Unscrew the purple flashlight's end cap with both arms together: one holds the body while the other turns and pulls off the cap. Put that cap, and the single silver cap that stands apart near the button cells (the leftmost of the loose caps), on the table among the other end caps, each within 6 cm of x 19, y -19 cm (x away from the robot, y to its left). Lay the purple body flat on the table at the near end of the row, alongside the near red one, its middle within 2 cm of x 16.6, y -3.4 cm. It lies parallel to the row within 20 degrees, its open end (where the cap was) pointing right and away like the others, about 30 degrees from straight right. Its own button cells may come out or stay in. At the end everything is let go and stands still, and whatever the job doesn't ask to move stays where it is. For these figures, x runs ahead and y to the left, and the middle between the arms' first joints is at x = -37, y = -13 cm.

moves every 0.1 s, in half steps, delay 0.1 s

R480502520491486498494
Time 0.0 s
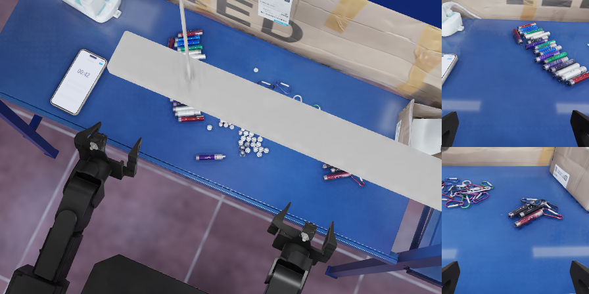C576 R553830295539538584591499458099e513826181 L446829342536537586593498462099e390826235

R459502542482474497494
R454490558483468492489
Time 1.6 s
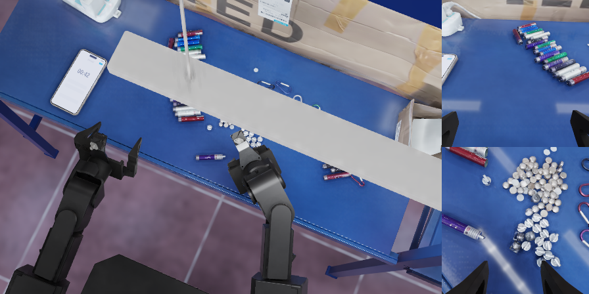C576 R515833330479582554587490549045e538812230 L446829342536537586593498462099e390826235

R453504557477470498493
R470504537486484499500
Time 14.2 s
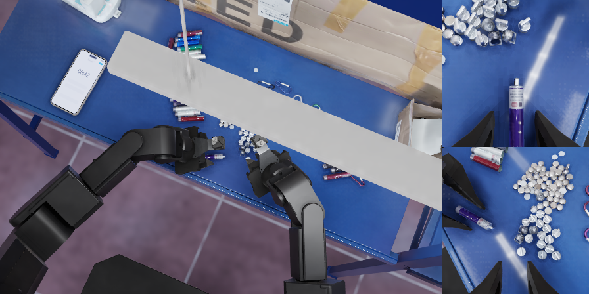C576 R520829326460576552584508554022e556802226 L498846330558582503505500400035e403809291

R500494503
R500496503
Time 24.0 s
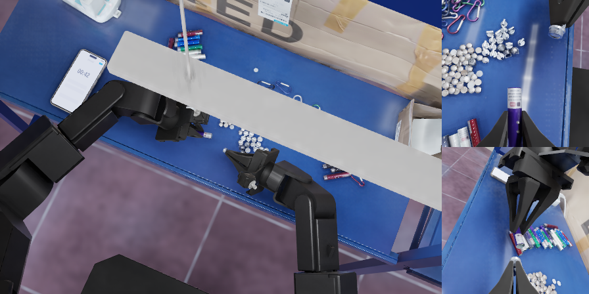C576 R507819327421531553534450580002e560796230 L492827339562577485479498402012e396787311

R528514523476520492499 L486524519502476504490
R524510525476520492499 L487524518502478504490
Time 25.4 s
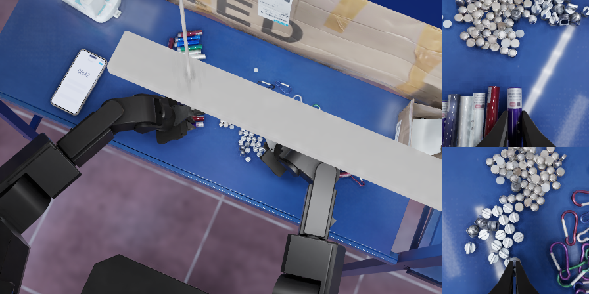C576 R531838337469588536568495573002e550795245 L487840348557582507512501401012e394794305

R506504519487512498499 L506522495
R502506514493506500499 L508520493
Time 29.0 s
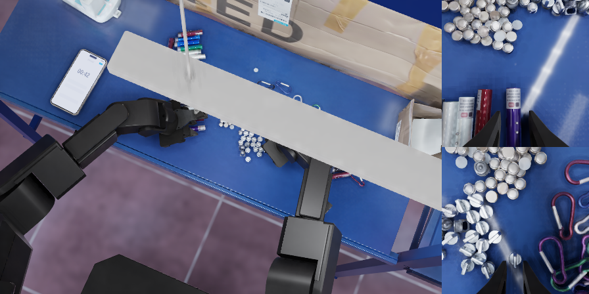C576 R534844340476593526575500566014e548790253 L488846347556582506511500401025e396795305

R506462489503500502509 L507448510502500497508
R512456477502500501509 L504434508502502497508
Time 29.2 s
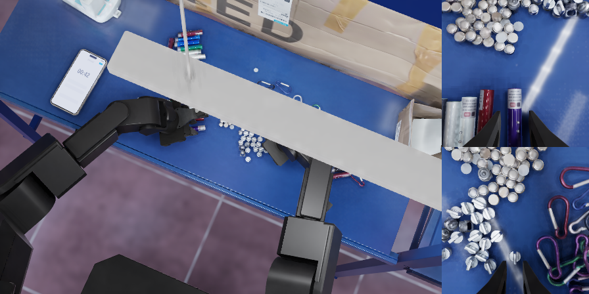C576 R534840340476593526575501566016e548790252 L488845347555583506511499401026e396794305

R520454470504500501514 L499426512504500495508
R526464462502502501510 L494424518505498494505
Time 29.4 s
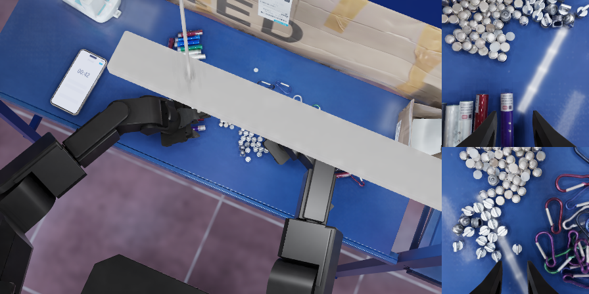C576 R534834339475593527574500567024e549791251 L489840346556583504510498401032e396794306

R525466459502502501514 L484428518505498496507
R520462463502500501509 L474430521506498499505
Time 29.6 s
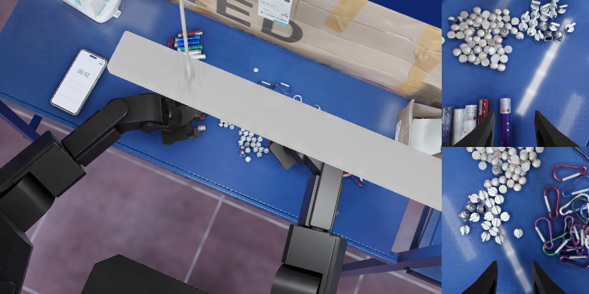C576 R536830336475593527574501567032e550793248 L490834346557582504510498401036e395794306

R515480476503502500505e528498473 L482448521
R508498489e523494482 L487468520505498496500
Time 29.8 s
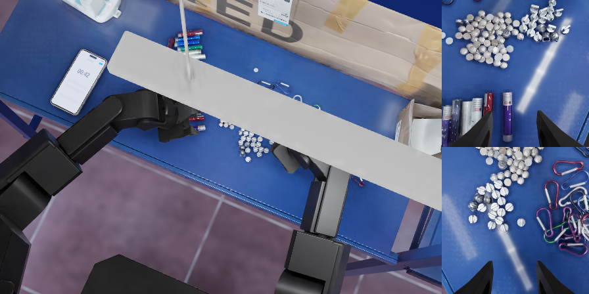C576 R538826333474593528575501566038e552793245 L489830346556582504510498400039e394793306

R506512485496498495500 L489484514
R499506492 L488486513
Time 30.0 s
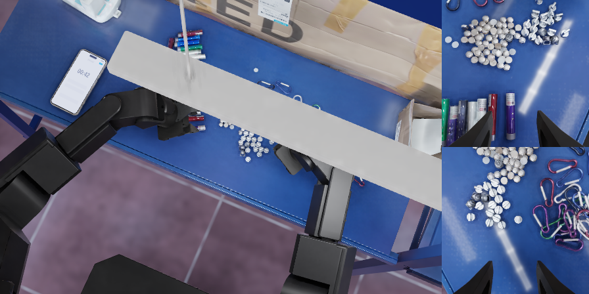C576 R539826333476593528575500566039e554792244 L489829347557582505510499400039e394792307

R496504495 L488486513
R498504496 L488486513
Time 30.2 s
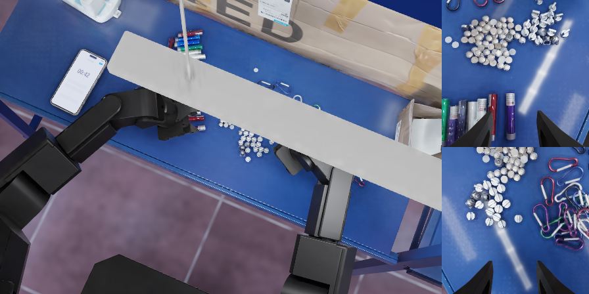C576 R539826332476593528575500566039e554792244 L489828347557582505510499400039e393792307

R499506494 L490490513
R499506494 L494492508
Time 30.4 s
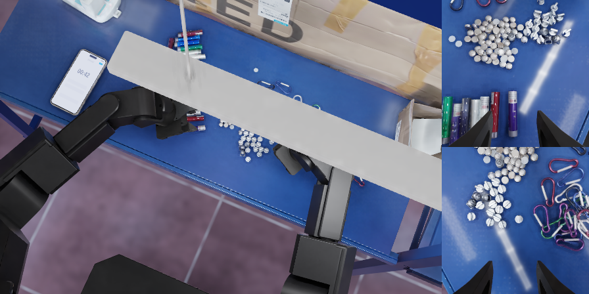C576 R539826332476593528575500566039e554792244 L488828347557582506510500401039e393792307

R501506496 L499494504
R502506494 L500496503
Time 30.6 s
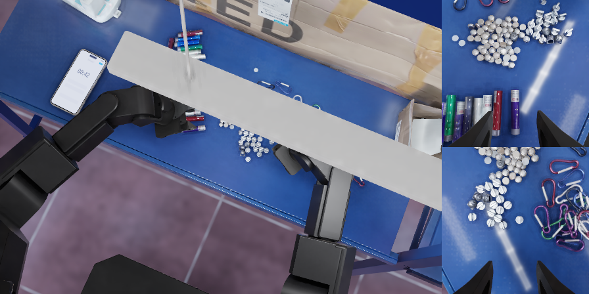C576 R538826332475593528575500566039e554792244 L487827348557582506511500401039e392792307

R502504497
hold
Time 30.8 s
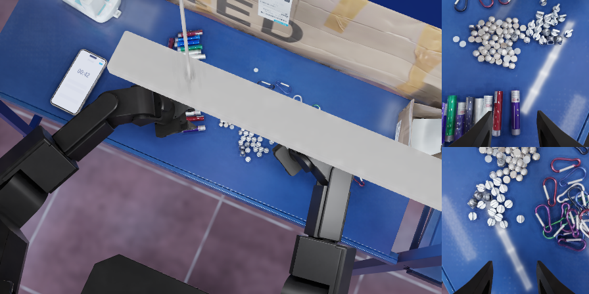C576 R539826332475593528575500566039e554793243 L488827348557582506511500401039e393791307

hold
hold
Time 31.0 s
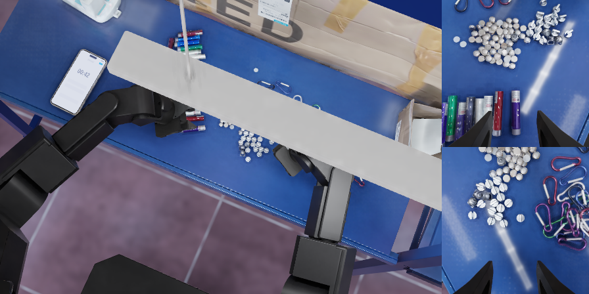C576 R539826332475593528575500566039e554793243 L488827348557582506511500401039e393791307

hold
hold
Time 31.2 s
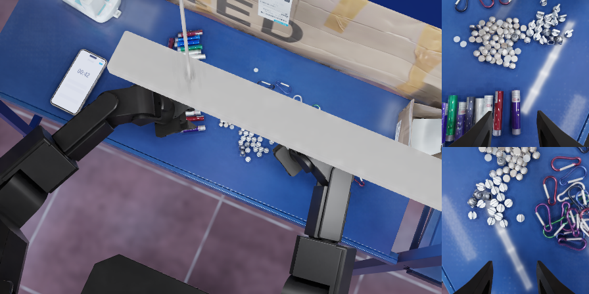C576 R539826332475593528575500566039e554793243 L487827348557582506511500401039e392791307

hold
hold
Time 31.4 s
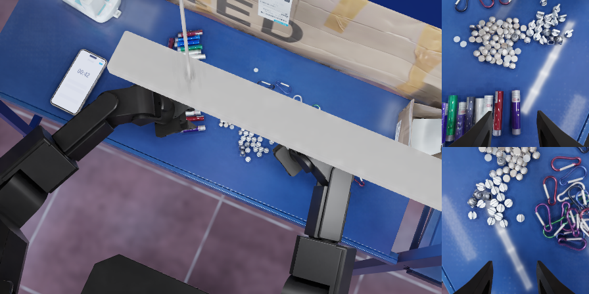C576 R539826332475593528575500566039e554793243 L487827348557582506511500401039e392791307

hold
hold
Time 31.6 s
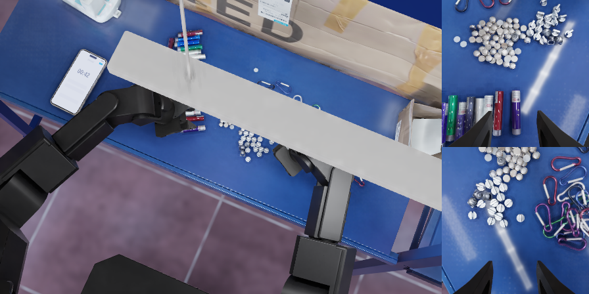C576 R539826332475593528575500566039e554793243 L487827348557582506511500401039e392791307

hold
hold
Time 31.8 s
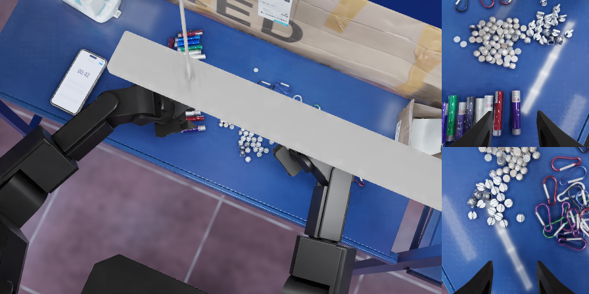C576 R539826332475593528575500566039e554793243 L487827348557582506511500401039e392791307

hold
hold
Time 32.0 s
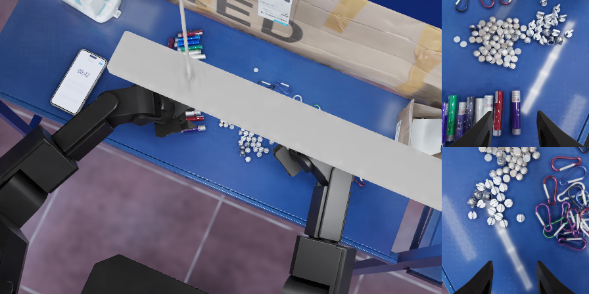C576 R539826332475593528575500566039e554793243 L487827348557582506511500401039e392791307

done
